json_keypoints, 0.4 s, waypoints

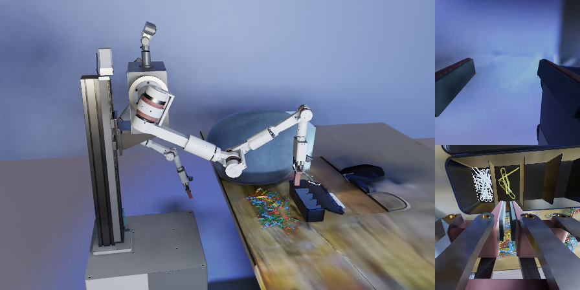R 658 -370 95, -3 0 -100, -13 -99 0, 6. L 284 432 -336, 30 0 -95, 1 -100 0, 78. Base. Camera 25 -1959 873, 17 92 -34, 98 -18 0
{"right": {"points": [661.1, -370.6, 214.9, 659.7, -357.4, 95.0, 656.2, -383.3, 95.0]}, "left": {"points": [247.5, 431.3, -221.6, 284.2, 382.4, -336.0, 283.6, 480.6, -336.0]}, "base": [0.0, 0.0, 0.000]}

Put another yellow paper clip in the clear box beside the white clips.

{"right": {"points": [625.0, -363.8, 215.5, 621.5, -349.2, 95.8, 614.4, -373.4, 95.7]}, "left": {"points": [247.7, 431.2, -221.6, 284.5, 382.3, -335.9, 283.9, 480.4, -336.0]}, "base": [-0.2, 0.0, 0.000]}
